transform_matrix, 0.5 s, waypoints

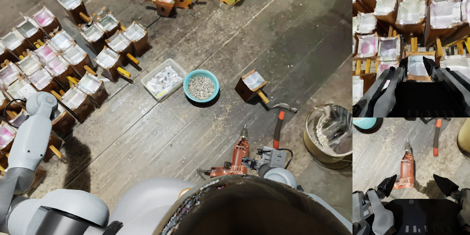R 350 -223 195, 39 3 -92, 7 -100 0, 91. L 290 749 191, 10 53 -84, 90 -42 -15, 38. Camera 106 56 1236, 30 9 -95, 30 -96 0
right matrix: 0.918 0.073 0.390 0.350 0.066 -0.997 0.031 -0.223 0.391 -0.002 -0.920 0.195; gripper: 0.091
left matrix: 0.432 0.896 0.103 0.290 0.737 -0.417 0.532 0.749 0.520 -0.154 -0.840 0.191; gripper: 0.038

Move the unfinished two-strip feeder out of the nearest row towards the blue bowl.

right matrix: 0.918 0.072 0.389 0.349 0.065 -0.997 0.031 -0.222 0.390 -0.003 -0.921 0.195; gripper: 0.092
left matrix: 0.431 0.896 0.105 0.313 0.736 -0.416 0.534 0.810 0.522 -0.153 -0.839 0.192; gripper: 0.037
